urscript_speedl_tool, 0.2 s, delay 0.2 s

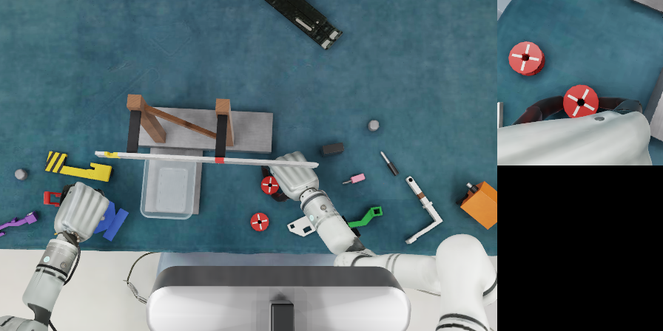R 51 1123 169, -46 87 -20, -39 1 92, 39, tips 1 100 115, -9 131 138, -14 82 80, -29 82 69, -48 84 66. L -359 1058 115, -30 94 16, 49 1 87, 17, tips -5 99 108, 14 114 135, 14 82 75, 29 81 63, 47 85 58. Camera 1135, 0 98 19, 100 0 0

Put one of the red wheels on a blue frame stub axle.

speedl(in_tool([0.022, 0.002, -0.042, -0.01, 0.00, -0.01]), a=5) # right
rq_move(192) # right
set_thumb([0.000, 0.000, 0.000]) # right
set_index([0.000, 0.000, 0.000]) # right
set_middle([0.000, 0.000, 0.000]) # right
set_ring([0.000, 0.000, 0.000]) # right
set_little([0.000, 0.000, 0.000]) # right
speedl(in_tool([0.000, 0.000, 0.000, 0.00, 0.00, 0.00]), a=5) # left
rq_move(250) # left
set_thumb([0.000, 0.000, 0.000]) # left
set_index([0.000, 0.000, 0.000]) # left
set_middle([0.000, 0.000, 0.000]) # left
set_ring([0.000, 0.000, 0.000]) # left
set_little([0.000, 0.000, 0.000]) # left
